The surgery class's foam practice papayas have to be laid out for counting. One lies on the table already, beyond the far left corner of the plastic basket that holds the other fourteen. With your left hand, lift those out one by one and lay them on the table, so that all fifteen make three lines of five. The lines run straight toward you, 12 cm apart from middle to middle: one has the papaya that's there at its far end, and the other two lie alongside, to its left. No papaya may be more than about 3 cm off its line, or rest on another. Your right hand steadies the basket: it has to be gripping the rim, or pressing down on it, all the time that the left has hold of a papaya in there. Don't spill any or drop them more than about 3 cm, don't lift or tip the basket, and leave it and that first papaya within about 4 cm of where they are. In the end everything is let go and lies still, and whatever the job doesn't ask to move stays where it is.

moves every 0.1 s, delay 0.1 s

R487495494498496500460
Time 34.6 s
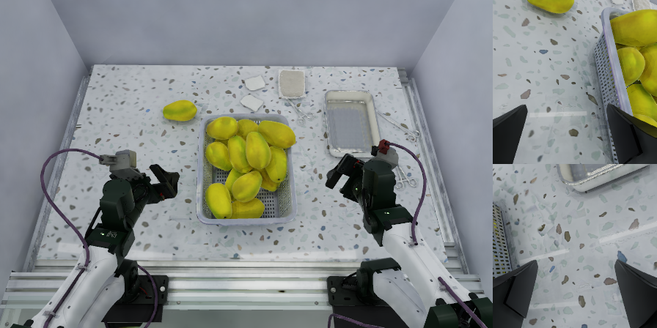C561 R565717360500556583591535477086 L441712360521531593591459493086

R473491489495492500460
R472489489495492500463
R469479490496492501490
R469474492497493501494
R469475491497493501500
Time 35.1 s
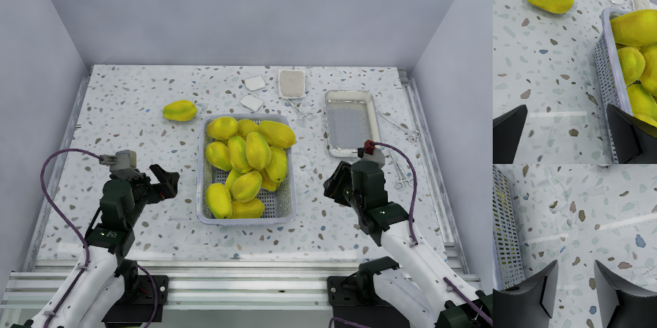C561 R554717355489563577593533486039 L441712360521531593591459493086

R467476489496492501500
R470480489495494500500
R471481489494494500500
R480484494497497500500
R485485496498499500500
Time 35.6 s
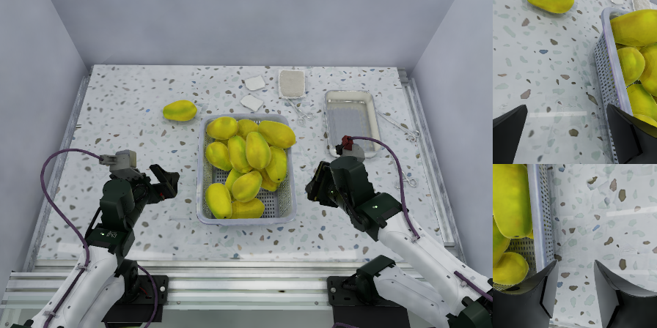C561 R541712350478568570594533497039 L441712360521531593591459493086

R487486497498499500500
R485484497499498500500
R486482499500498501500
R488484500500499501500
R490485501500499501500
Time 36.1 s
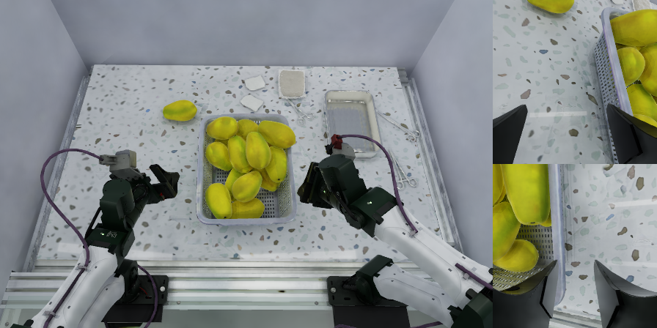C561 R537710347476571567594533499039 L441712360521531593591459493086

R490485501
R489485501501499501500
R488485500501499501500
R491486502
R494487504
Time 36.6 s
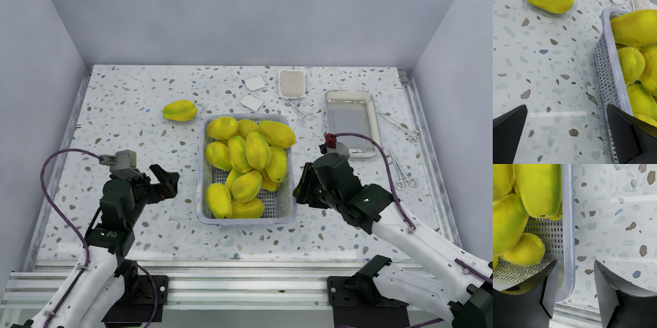C561 R533709345474573563594533502039 L441712360521531593591459493086

R497487505503501501500
R498487505503501501500
R498487505503501501500
R498486505503501501500
R498488505503501501500
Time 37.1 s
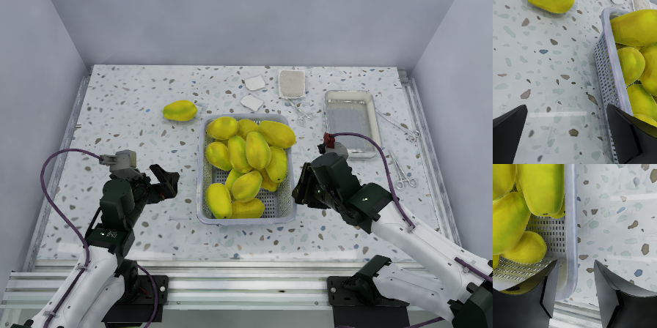C561 R533708346474572564594533501039 L441712360521531593591459493086

R499492504
R500498501
hold
hold
hold
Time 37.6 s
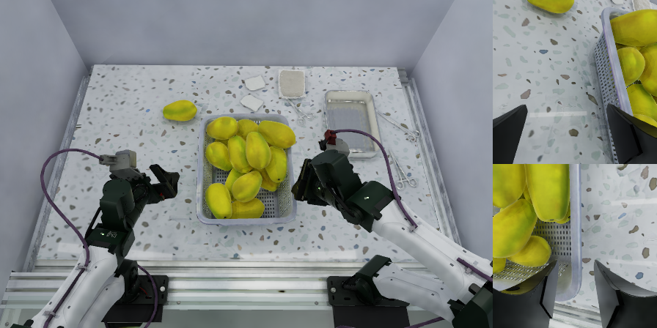C561 R532706347474571565594533501039 L441712360521531593591459493086

R495514500 L506495506494499495493
R491527500 L511491511488498491493
R489535500 L516484517483497486495
R491541499 L519477521481496484500
R493532501 L519476520481495483500
R492524503502502502500 L520477518481494483500
